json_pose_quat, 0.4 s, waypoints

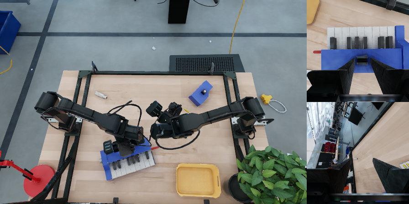R 43 5 213, 75 47 -46, -16 -54 -82, 54. L -127 143 91, -32 -10 -94, -31 95 0, 39. Camera -293 -2 1013, 42 2 -91, 1 -100 -2
{"right": {"position": [0.043, 0.005, 0.213], "rotation": [0.399, -0.812, 0.265, -0.333], "gripper": 0.054}, "left": {"position": [-0.127, 0.143, 0.091], "rotation": [0.170, 0.156, -0.973, 0.025], "gripper": 0.039}}

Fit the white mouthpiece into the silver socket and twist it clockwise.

{"right": {"rotation": [0.401, -0.811, 0.269, -0.330], "gripper": 0.055}, "left": {"position": [-0.126, 0.142, 0.117], "rotation": [0.170, 0.153, -0.973, 0.032], "gripper": 0.055}}
